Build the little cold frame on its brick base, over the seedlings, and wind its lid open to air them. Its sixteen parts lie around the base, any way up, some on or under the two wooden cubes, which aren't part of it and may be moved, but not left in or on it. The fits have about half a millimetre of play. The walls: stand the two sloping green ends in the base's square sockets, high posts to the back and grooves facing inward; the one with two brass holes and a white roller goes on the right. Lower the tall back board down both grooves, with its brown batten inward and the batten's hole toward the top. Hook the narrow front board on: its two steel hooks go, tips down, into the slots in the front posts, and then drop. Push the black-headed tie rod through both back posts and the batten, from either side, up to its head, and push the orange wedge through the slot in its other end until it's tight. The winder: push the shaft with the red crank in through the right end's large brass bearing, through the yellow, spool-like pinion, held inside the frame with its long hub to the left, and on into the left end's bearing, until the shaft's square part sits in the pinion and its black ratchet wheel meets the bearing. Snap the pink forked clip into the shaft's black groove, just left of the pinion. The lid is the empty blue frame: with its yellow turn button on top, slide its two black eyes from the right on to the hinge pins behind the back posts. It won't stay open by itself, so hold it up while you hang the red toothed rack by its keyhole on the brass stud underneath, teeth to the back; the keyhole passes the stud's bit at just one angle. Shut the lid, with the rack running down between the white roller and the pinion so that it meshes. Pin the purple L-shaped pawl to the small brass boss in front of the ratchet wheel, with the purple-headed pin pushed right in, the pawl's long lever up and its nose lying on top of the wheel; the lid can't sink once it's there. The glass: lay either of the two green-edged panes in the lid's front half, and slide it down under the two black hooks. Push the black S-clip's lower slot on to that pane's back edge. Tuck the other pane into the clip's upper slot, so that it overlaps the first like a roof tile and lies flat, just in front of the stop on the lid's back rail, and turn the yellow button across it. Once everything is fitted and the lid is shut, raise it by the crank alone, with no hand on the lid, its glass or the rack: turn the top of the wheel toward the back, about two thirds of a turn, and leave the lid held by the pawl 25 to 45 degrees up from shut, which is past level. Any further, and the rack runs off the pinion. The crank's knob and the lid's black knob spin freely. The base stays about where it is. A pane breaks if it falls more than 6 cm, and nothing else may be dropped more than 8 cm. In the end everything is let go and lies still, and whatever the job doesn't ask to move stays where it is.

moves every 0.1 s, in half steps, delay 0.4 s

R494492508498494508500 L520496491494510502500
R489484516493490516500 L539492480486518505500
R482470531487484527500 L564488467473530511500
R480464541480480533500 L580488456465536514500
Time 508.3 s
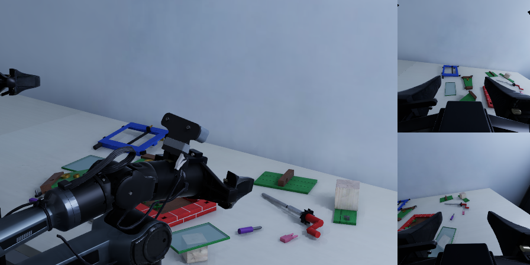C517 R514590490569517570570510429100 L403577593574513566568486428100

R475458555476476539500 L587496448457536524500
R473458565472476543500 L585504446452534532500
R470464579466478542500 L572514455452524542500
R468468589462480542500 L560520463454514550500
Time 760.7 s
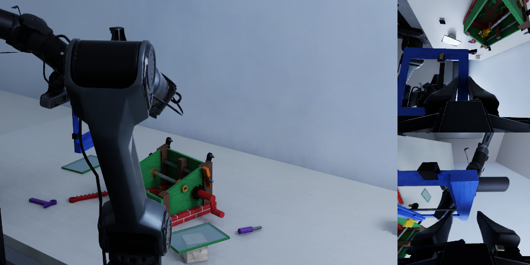C517 R456556540450500587501400500055 L459574548581550470537496593022

hold
hold
R500500500500502502460
R500500500500502502460
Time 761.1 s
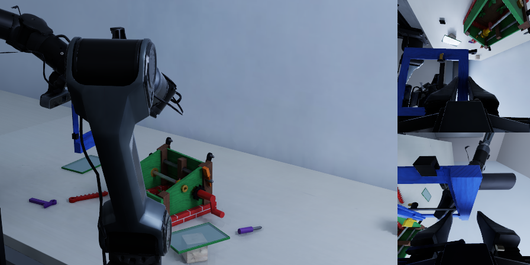C517 R456557541451500587500400501055 L459574548581550470537496593022

R500500500500500500460
R500498498502500500475
R498498498502500500475
R498498498502498500475
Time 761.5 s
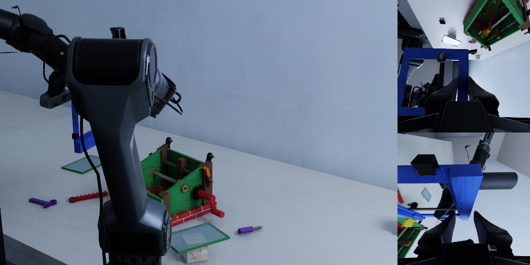C517 R456557541451501587501400501033 L460574548581550470537496593022

hold
R498498498500500500531
R498498498500498500531
R498500498500498500525
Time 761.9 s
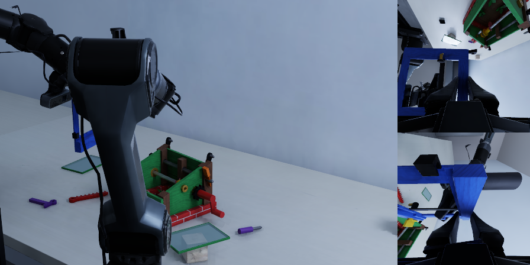C517 R456557541452501588500400501026 L460574548581550470537495593022

R498500498500498500505
R502500496500500500500
R504500494
R509500484
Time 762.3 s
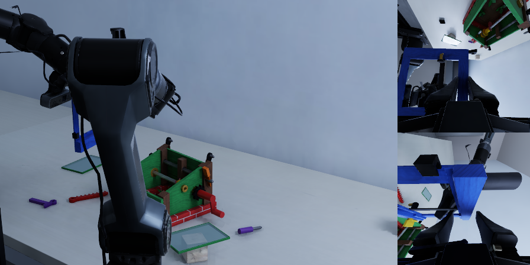C517 R456557541452500587501400501053 L460574548581550470537495593022

R513500475
R516502465
R516504459
R514506461
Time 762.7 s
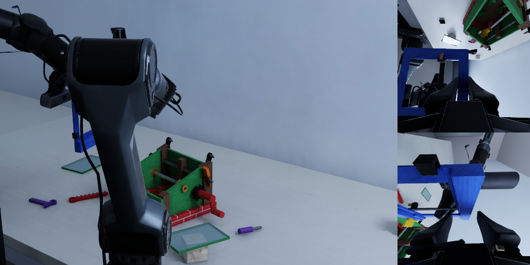C517 R456557541452500587501400501055 L460574548581550470537495593022

R512506467
R507506478498498500494
R503504486498500500494
R500504492
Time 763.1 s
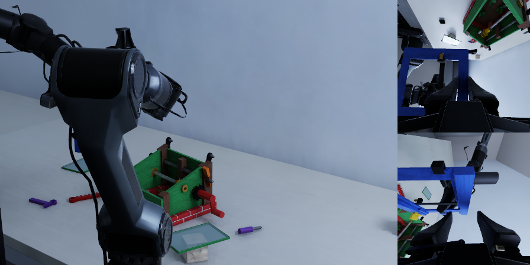C517 R459556536452500588501400500055 L460574548581550470537495593022

R500504494
R502506496
R502506496
R502506498
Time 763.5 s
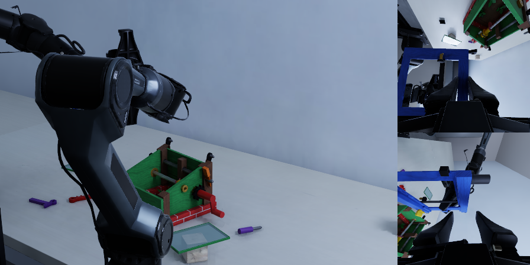C517 R460556533451499587501400500050 L460574548581550470537496593022

hold
hold
hold
hold
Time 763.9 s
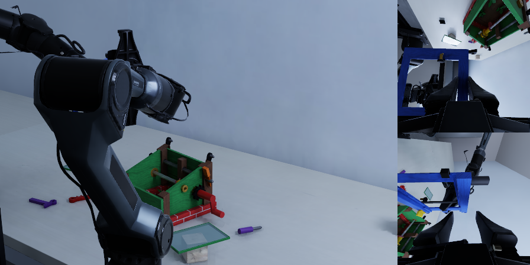C517 R460556532451500587501400500050 L460574548581550470537496593022

R494500504500500500506
R486502505500500500506
R475500511
R471498517
R477498523
R485496527
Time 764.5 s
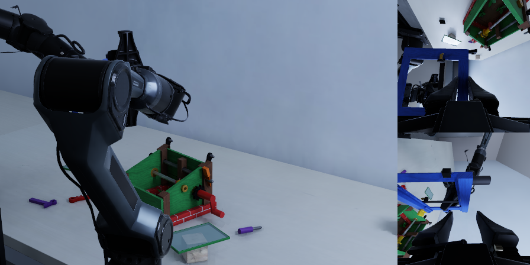C517 R460557532452500587501400501052 L460574548581550470537496593022

R491494524
R495494522
R495494516
R497494512
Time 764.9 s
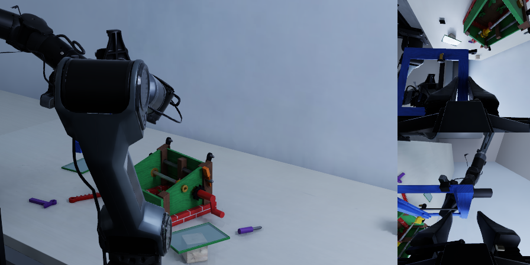C517 R455556533451500587500400500055 L460574548581550470537496593022

R498494508
R498494508
R498494508
R498494508
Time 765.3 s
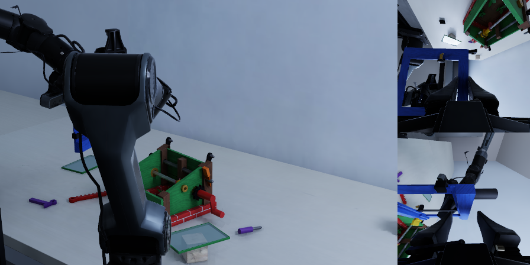C517 R455556536452500588500400500055 L460574548581550470537496593022

R500496506
hold
hold
R500498500500500500460
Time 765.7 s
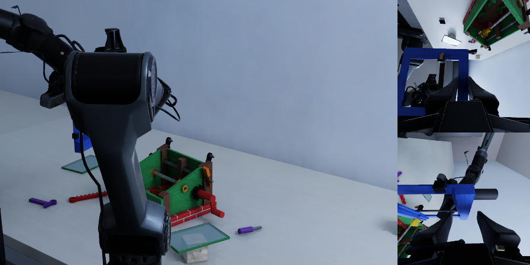C517 R455556536452500588500400500055 L460574548581550470537496593022

R500498498500500500460
R500500498500500500460
R498498500500498502475
R498498498500498500476
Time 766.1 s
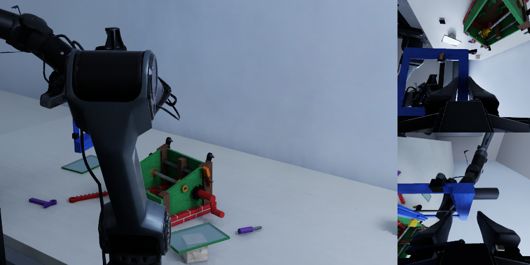C517 R455556537452499588500400500048 L460574548581550470537496593022

R496498498500498502476
R496498498
R496498498
hold
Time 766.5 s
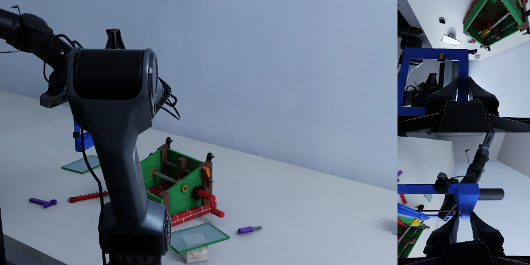C517 R455557537452501588500400501026 L460574549581550470536496593022

R496498498
hold
R498498500500500500514
R498498500500500500512
R500498500502498500509
R504500500
R504502498500488498500
R506502498498478498500
